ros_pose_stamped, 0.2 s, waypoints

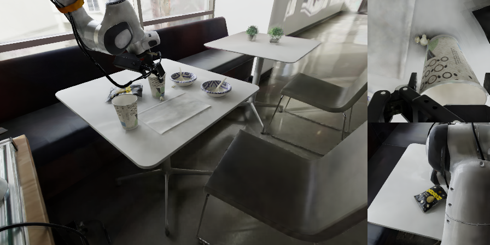R 640 208 89, 38 13 -92, -31 95 0, 89. Camera 222 -534 442, 51 64 -57, 78 -63 -1
pose: {position: {x: 0.6404, y: 0.2079, z: 0.0886}, orientation: {x: -0.156, y: 0.967, z: 0.033, w: 0.199}}
gripper: {position: 0.0886}

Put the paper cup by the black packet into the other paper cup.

pose: {position: {x: 0.6426, y: 0.2082, z: 0.0879}, orientation: {x: -0.162, y: 0.965, z: 0.033, w: 0.202}}
